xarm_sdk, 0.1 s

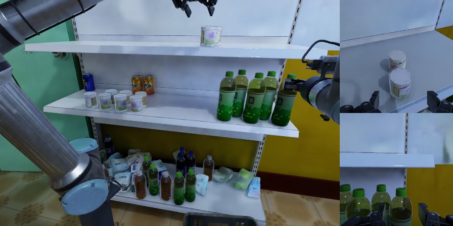R 429 -117 758, 97 24 -7, 25 -97 0, 56. L 366 219 966, 78 -5 -63, -6 -100 0, 79. Camera -292 -57 908, 78 48 -40, 52 -86 -1
right.set_servo_cartesian([429.0, -117.3, 758.4, 178.6, -86.0, 15.5])
right.set_gripper_position(544)
left.set_servo_cartesian([365.7, 218.9, 966.5, 180.0, -51.3, -3.6])
left.set_gripper_position(770)

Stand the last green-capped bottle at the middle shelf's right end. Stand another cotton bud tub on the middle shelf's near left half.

right.set_servo_cartesian([429.0, -117.2, 758.3, 179.6, -86.1, 14.6])
right.set_gripper_position(542)
left.set_servo_cartesian([395.2, 216.6, 954.1, 180.0, -51.1, -3.6])
left.set_gripper_position(772)
